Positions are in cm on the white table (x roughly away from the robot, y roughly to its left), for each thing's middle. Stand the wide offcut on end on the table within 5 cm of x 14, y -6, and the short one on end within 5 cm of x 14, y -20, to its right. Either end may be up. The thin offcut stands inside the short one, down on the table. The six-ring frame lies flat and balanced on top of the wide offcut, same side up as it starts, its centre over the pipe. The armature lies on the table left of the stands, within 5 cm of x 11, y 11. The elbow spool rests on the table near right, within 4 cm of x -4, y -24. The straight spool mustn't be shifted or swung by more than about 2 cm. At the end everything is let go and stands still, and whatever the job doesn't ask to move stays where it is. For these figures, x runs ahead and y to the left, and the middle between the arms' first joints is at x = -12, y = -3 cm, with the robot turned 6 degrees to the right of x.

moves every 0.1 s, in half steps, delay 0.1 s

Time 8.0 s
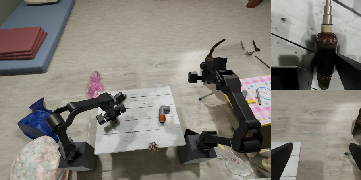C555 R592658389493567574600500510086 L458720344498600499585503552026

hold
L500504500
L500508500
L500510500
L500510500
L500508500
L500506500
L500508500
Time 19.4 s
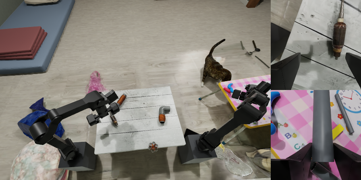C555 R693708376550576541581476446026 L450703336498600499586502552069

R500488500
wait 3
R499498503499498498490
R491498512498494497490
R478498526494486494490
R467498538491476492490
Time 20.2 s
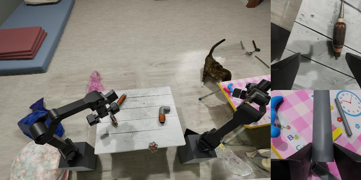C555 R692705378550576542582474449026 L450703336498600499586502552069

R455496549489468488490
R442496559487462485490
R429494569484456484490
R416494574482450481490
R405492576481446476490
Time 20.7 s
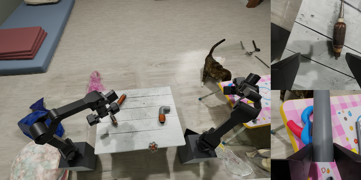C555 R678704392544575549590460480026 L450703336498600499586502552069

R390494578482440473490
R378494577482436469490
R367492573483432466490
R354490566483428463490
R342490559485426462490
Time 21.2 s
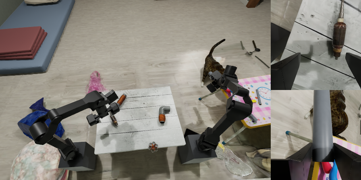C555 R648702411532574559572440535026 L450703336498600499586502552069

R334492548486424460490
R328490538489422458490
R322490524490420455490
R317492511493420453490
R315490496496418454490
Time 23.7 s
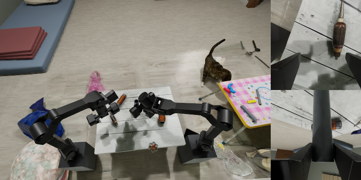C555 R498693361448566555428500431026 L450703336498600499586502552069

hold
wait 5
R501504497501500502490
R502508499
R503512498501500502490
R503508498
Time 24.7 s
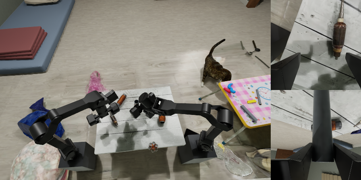C555 R498694361448565555428500431026 L450703336498600499586502552069

R502508496503500501490
R502508499
R502510499503500501490
R502512499
R502512499
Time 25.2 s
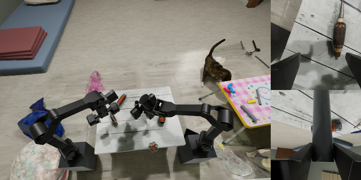C555 R498696360447563556428500431026 L450703336498600499586502552069

R500512500
R500512500
R500506500
R502506499
R502510499
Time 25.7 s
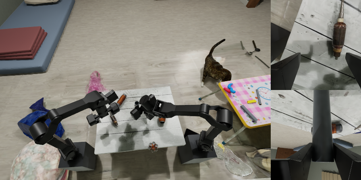C555 R498697360447563556427500431026 L450703336498600499586502552069

R500508500
hold
hold
hold
R502502499500500500516
R503502501500500500516
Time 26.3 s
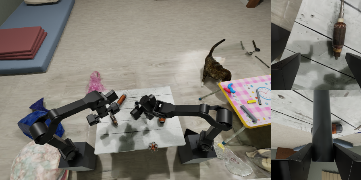C555 R498698360446563556427500431026 L450703336498600499586502552069

R502502499500500500524
R500498500500500500507
R503492498500500500522
R504484495501500502517
R508480491501500502525
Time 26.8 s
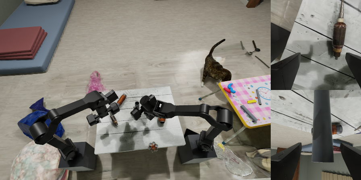C555 R499698360447563556428500431064 L450703336498600499586502552069

R509480488500500500514
R515480487500500500511
R516480484
R510488490
R504496495
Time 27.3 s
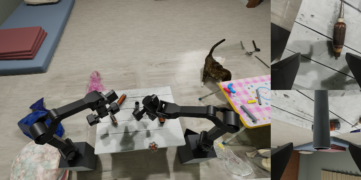C555 R501693357446563556428501431085 L450703336498600499586502552069

hold
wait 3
R498506485495498499500
R495528440485494495500
R499554383472490488500
R513572335466488481500
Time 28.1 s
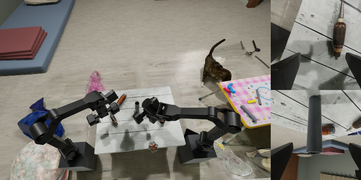C555 R502696349447567551429498429085 L450703336498600499586502552069

R538578314463488473500
R564574315467492466500
R585566335474494464500
R591552366484496468500
R580536407490498476500
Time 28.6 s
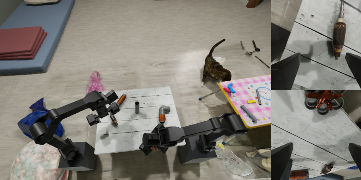C555 R516712306465589528433497426085 L450703336498600499586502552069

R552520447495500484500
R521506481499500494500
R504500495
hold
hold
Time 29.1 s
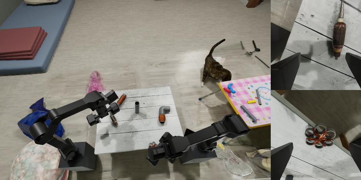C555 R525716297473593525433501426085 L450703336498600499586502552069

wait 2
R498506504500500500495
R495510507499500498495
R493512508
R495512507
R496510505500500500494
R498512504500502500495
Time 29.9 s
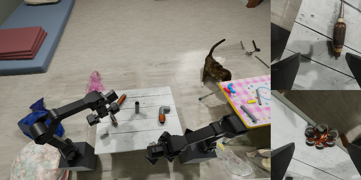C555 R524718299473593525433501426078 L450703336498600499586502552069

R498510501
R498510501
R498508504
R499506503
R498506501
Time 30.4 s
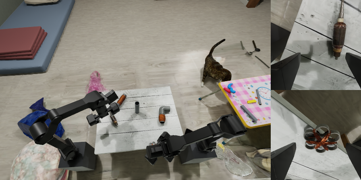C555 R523720299473593525433501426075 L450703336498600499586502552069

R500510500
R500510500
R498510501
R497508499
R498508501
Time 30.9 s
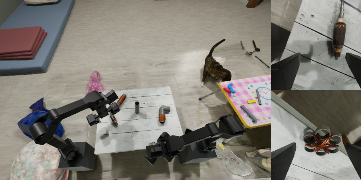C555 R523722299473593525433501426075 L450703336498600499586502552069

R500508500
R501508502
R500506500500500500495
R500504500500500500495
R500500500500500500492
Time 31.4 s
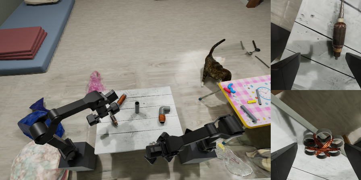C555 R523723300473593525432501426070 L450703336498600499586502552069

R499500498500500500492
R499500498500500500492
R500500500500500500492
R498500501500500500492
R500500500500500500492
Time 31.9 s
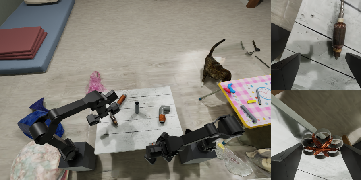C555 R523724300473593525433501426055 L450703336498600499586502552069

R500498500500500500495
R500500500500500500495
R500500500500500500506
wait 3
R500492500
R500484500
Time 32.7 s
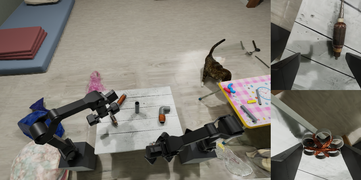C555 R523723300474593525433501426054 L450703336498600499586502552069

R500476500
R500474500
R499472498
R499472498
R500482500
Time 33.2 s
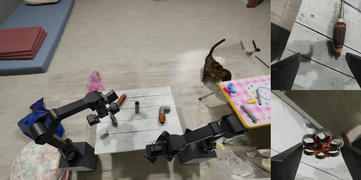C555 R523718300474593525433501426054 L450703336498600499586502552069

R500494500
hold
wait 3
R497498502
R485490511
R471480522500502500500
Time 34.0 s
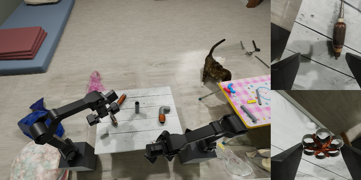C555 R522716300473593525432501426054 L450703336498600499586502552069

R457468534
R448458546499504498500
R444452558499506498500
R442448571499506498500
R442444584500506500500
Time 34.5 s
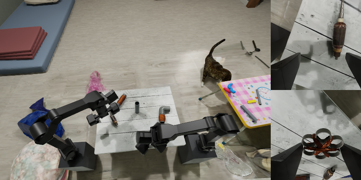C555 R510706311475593525430500429054 L450703336498600499586502552069

R450442596500506500500
R456442604500506500500
R465444608502506499500
R477446608502506499500
R487452605500506500500
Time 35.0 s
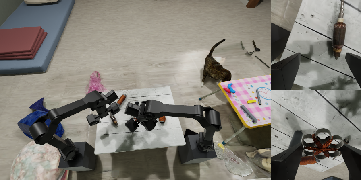C555 R498691339477593527425501433054 L450703336498600499586502552069

R495456595501504502500
R501464585501504502500
R505472569
R507480552500502500500
R505488529
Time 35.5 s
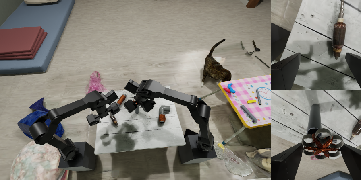C555 R498683358477593528423500436054 L450703336498600499586502552069

R502496511
hold
hold
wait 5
R500508500
R499514498
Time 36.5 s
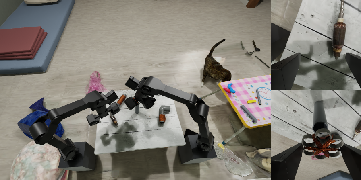C555 R498683360477593528423500436054 L450703336498600499586502552069

R499514498
R500512500
R503512501
R500512500
R500508500
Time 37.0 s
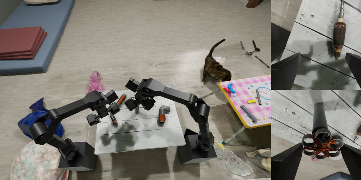C555 R498686360477593527423500436054 L450703336498600499586502552069

R500504500
R500508500
R500510500
R500508500
R500508500
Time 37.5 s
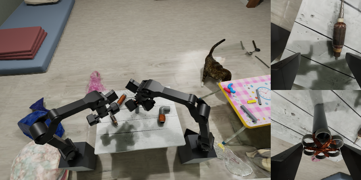C555 R498688360477593527423500436054 L450703336498600499586502552069

R500506500
R500508500
R500508500
R500508500
R500508500
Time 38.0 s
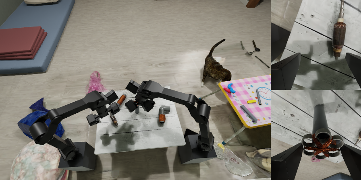C555 R498690360477593528423500436054 L450703336498600499586502552069

R502510499
R500506500
R500508500
R500504500
hold
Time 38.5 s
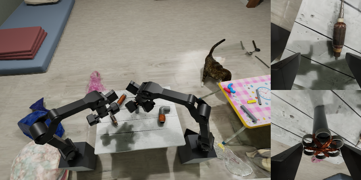C555 R498692360477593528423500436054 L450703336498600499586502552069

hold
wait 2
R500500500502500499514
R499500498500500500514
R499498498500500500518
R500498500500500500506
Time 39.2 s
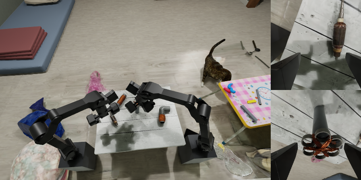C555 R498692360477593528423500436071 L450703336498600499586502552069

R502492496500500500514
R505488493500500500508
R508482491500500500506
R510480490
R511480487
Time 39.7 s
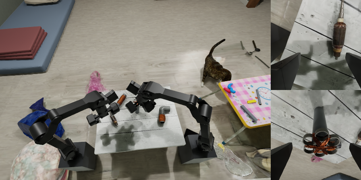C555 R500690359477593527424500436087 L450703336498600499586502552069

R513480486
R514480485
R515480482
R512488489
R512488489
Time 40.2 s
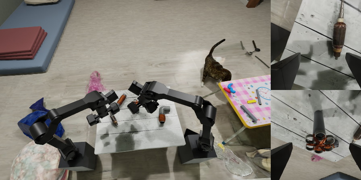C555 R502685355477593528424500435086 L450703336498600499586502552069

R514486485
R513484486
R507492492
hold
hold
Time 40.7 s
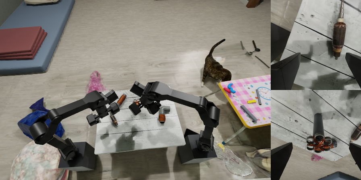C555 R505682352477593528424500435086 L450703336498600499586502552069

hold
R516518504492510498500
R559562510468530489500
R610608510441556479500
R643624491420576474500
R647610470416586475500
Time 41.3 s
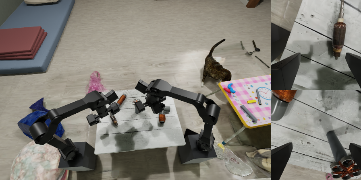C555 R520696354492599506409495460086 L450703336498600499586502552069

R619576459427578478500
R574542464452552484500
R529516483480522493500
R503502498496506500500
hold
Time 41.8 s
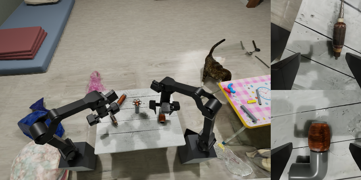C555 R541709347499594466400502508086 L450703336498600499586502552069

hold
hold
hold
R501508497500500500494
R502516496500498500494
R504522495500498500495
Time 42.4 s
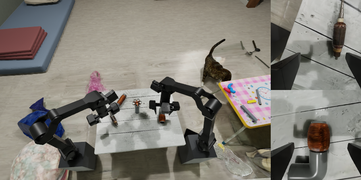C555 R541710347498594465400501508079 L450703336498600499586502552069

R502518496500500500489
R502516496500500500488
R501514497
R500514500
R500514500
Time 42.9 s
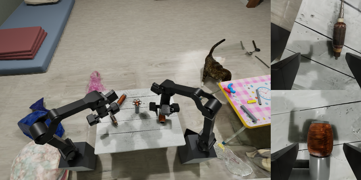C555 R541714346498594466400501507067 L450703336498600499586502552069

R501512497
R501510497
R500510500
R499510498
R501506497
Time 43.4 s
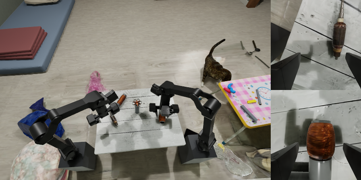C555 R541717346498594466400501507067 L450703336498600499586502552069

R502506499
R500508500
R500510500
R499510498
R501508497
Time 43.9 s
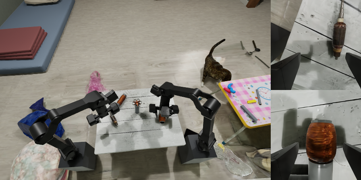C555 R541719346498594466400501507067 L450703336498600499586502552069

R499506498
R500508500
R500508500
R500504500500500500494
R500500500500500500494
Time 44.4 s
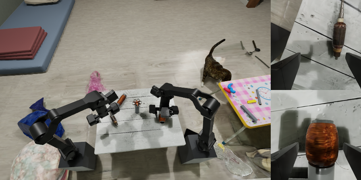C555 R541721345498594466400501507065 L450703336498600499586502552069

R500500500500500500488
R500500500500500500488
R500500500500500500488
R500500500500500500488
R500500500500500500494
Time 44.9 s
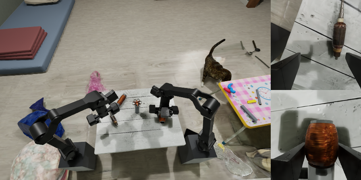C555 R541721345498594466400501507044 L450703336498600499586502552069

R498500501500500500488
R500500500500500500488
R500500500500500500494
R500502500500500500488
R500500500500500500494
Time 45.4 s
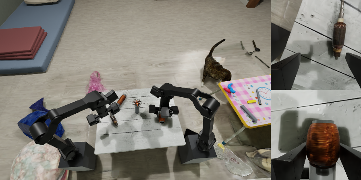C555 R541721345498594466400501507041 L450703336498600499586502552069

R500500500500500500494
R500500500500500500494
R500500500500500500504
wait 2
R503492498
R504482495
R506476494
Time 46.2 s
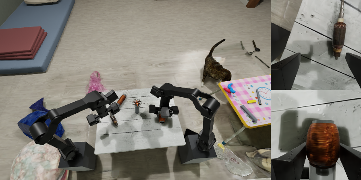C555 R542720345498594466400501507042 L450703336498600499586502552069

R508474493
R510474494
R511474491
R507482496
R503492498
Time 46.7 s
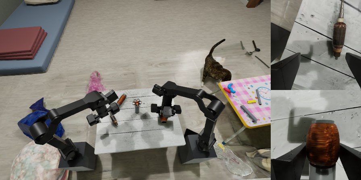C555 R544714343498594466400501508042 L450703336498600499586502552069

hold
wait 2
R499500487500498500500
R500502449500490500500
R508504405500482500500
R518510379500478500500
